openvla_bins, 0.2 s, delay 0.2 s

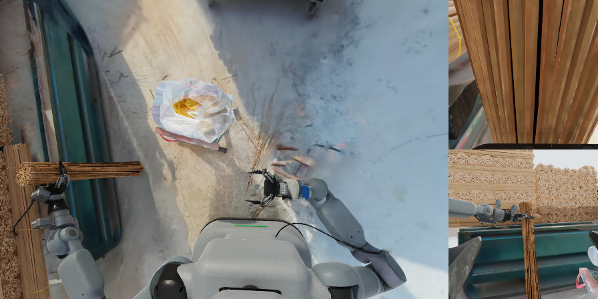R 80 138 899, -97 -9 -23, 8 -100 6, 101. L -687 68 954, -36 -89 28, 87 -43 -24, 100. Camera 1412, -11 -7 -99

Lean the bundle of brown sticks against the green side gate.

128 128 128 128 128 128 255 136 147 122 128 128 128 255
